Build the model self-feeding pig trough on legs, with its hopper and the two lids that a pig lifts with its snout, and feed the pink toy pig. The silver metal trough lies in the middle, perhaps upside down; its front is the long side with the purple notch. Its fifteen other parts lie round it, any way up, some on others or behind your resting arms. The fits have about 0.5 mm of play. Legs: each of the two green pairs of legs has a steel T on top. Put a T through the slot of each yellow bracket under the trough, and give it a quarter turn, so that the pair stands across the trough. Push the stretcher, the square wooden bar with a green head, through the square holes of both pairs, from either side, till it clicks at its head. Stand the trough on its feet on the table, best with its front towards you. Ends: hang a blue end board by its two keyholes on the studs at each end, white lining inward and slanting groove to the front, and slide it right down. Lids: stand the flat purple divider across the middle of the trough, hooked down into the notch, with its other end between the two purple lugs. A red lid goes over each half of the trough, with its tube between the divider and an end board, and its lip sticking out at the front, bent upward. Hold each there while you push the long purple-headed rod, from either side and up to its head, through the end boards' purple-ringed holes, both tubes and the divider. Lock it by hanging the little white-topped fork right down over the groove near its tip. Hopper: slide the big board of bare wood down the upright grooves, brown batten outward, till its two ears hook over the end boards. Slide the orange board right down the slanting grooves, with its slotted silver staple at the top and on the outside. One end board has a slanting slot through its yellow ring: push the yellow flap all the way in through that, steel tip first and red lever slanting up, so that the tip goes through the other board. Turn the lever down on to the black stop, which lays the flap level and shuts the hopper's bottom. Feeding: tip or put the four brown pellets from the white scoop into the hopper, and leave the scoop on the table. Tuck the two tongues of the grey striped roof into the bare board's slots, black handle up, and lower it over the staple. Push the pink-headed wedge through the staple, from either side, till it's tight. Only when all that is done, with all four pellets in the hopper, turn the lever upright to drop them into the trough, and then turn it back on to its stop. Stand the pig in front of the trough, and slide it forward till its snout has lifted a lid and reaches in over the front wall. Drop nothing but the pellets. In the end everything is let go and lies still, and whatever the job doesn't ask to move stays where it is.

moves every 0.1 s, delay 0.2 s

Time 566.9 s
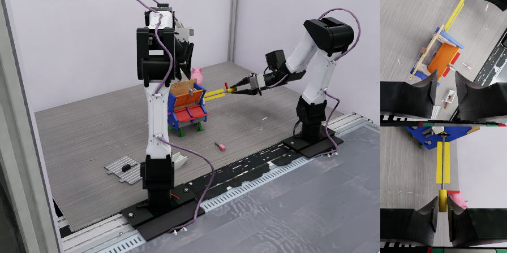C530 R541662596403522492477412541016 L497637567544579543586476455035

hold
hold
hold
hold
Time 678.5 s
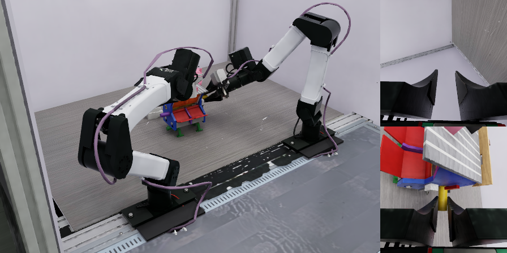C530 R512663581407535487465432564016 L464623515452537579513593464035

R501498500504501501490
R501498500503501500490
R501498500
hold
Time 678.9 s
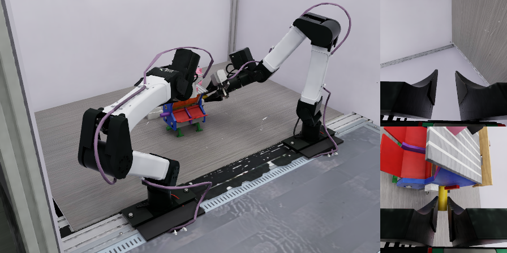C530 R512663581407535488465430562016 L464623515452537579513593464035

hold
hold
hold
R502502500490500494490
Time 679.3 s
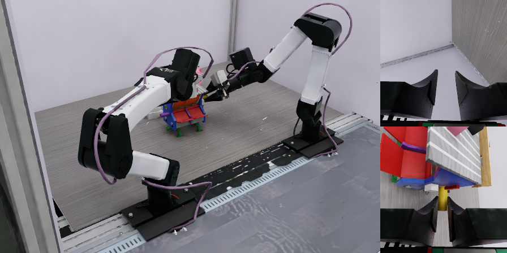C530 R512663581407535489466429562016 L464623515452537579513593464035

R503506499479500488490
R503505498473499485490
R504505496470499484490
R504505496470499485490
R504504495470500486490
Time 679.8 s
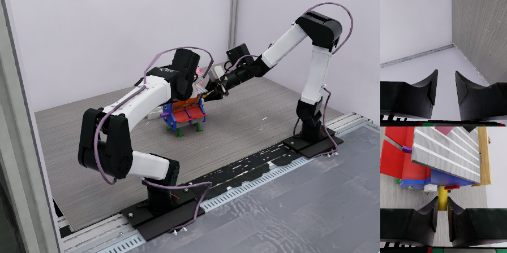C530 R512662581411542483459443571016 L464623515452537579513593464035

R505503495470500486490
R505502495470500486490
R505501495470500486490
R505500495470500486490
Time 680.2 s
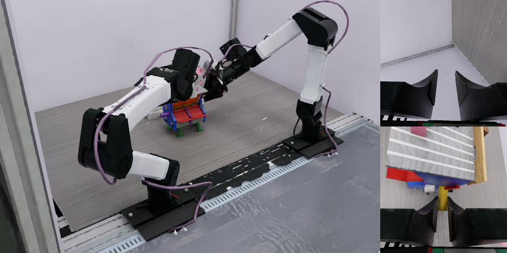C530 R512662581416548473454465582016 L464623515452537579513593464035

R504500495470500486490
R504499495470500486490
R504498495470500486490
R505497496469501486490
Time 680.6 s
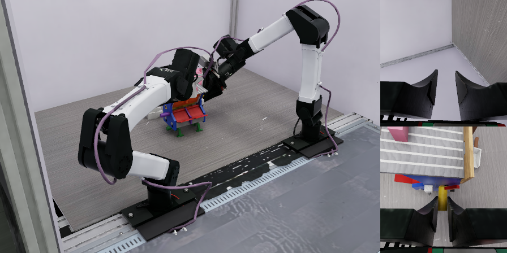C530 R512663581422550462451490587016 L464623515452537579513593464035

R505497496469501486490
R505496496469501486490
R505495496470501487490
R505494497471501487490
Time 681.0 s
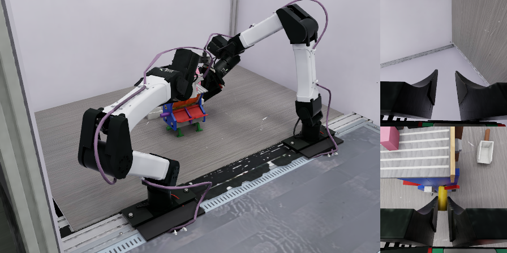C530 R511663581429550450451516586016 L464623515452537579513593464035

R504494497471501487490
R503493498471502487490
R503493498471502488490
R504492499471502488490
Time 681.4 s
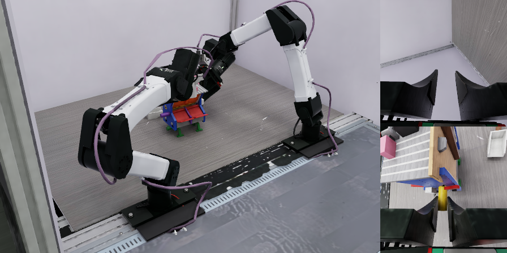C530 R511663581435546440455540580016 L464623515452537579513593464035

R502496499474502488490
R501501499476501489490
R501501499482501492490
R502500500488502495490
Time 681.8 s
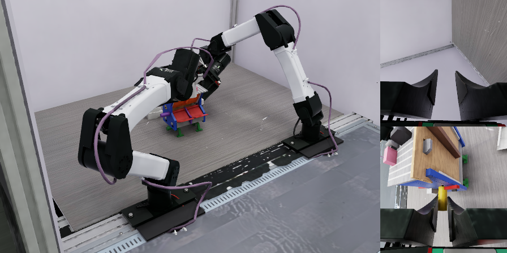C530 R511663581440540431460560569016 L464623515452537579513593464035

R502500500492502497490
R502501501494502498490
R502501501494502498490
R502501501494502498490
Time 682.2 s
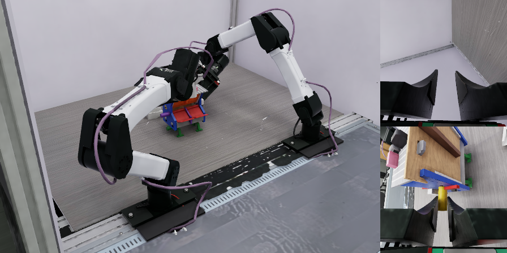C530 R511663581441538429462565566016 L464623515452537579513593464035

R501501500494502498490
R501500500495501498490
hold
hold
hold
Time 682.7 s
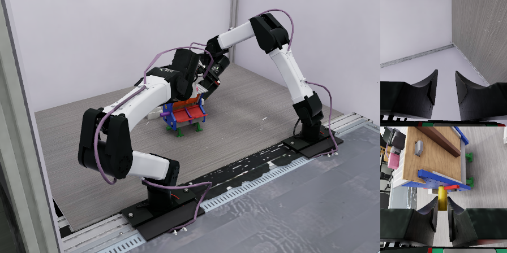C530 R511663581441535427464569563016 L464623515452537579513593464035

hold
hold
R500501501501500500514
R500501501501500500508
R500501501501500500507
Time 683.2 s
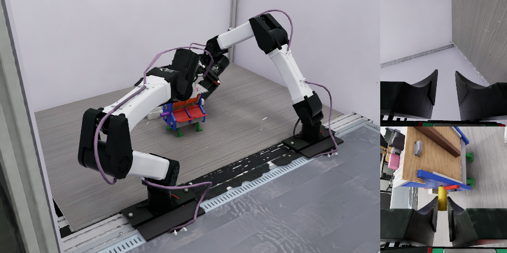C530 R511663581441535427464569562016 L464623515452537579513593464035

hold
hold
hold
hold
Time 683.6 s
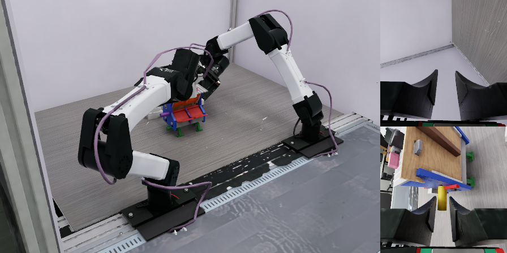C530 R512664581441535427464570562023 L464623515452537579513593464035

R503499502501499499500
R507499502501499498500
R512496506501498497500
R516493510500498497500
R521490519501498496500
R526489524502498494500
R521489521511500484506
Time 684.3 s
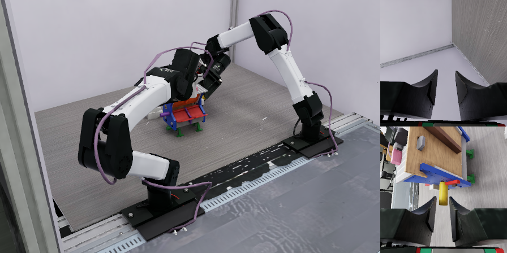C530 R514662584442536427465570562023 L464623515452537579513593464035

R514488514519502475506
R510488511523507467511
R507482514528512465507
R504480525531521466513
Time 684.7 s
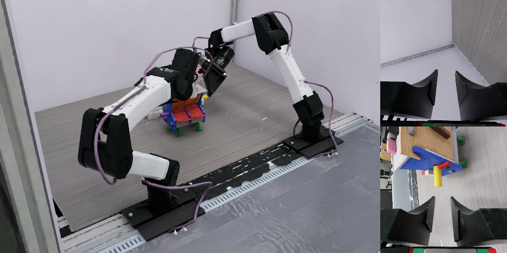C530 R520662590449553432479569569030 L464623515452537579513593464035

R503484534532530466508
R500488543533539468514
R495489549535546471509
R489487553536551477515
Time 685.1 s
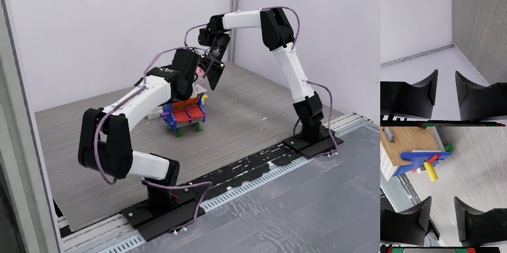C530 R522657596462582458514550585045 L464623515452537579513593464035

R484483556538555483509
R480486559538557489515
R476489561538558494509
R474489562538559500514
